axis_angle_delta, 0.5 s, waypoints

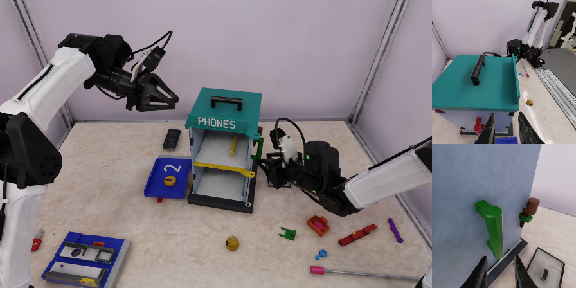R 388 -134 126, 78 56 -28, 58 -82 0, 31. L 391 108 318, -19 -93 -31, -98 18 7, 28. Camera -174 19 664, 76 -2 -65, -2 -100 0

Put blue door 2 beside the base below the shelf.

right position: -11.2 -12.0 10.0; rotation: -0.66 0.75 -0.06 19.0; gripper: 3.2
left position: -0.4 3.8 -6.1; rotation: 0.69 0.24 0.68 38.7; gripper: 2.8
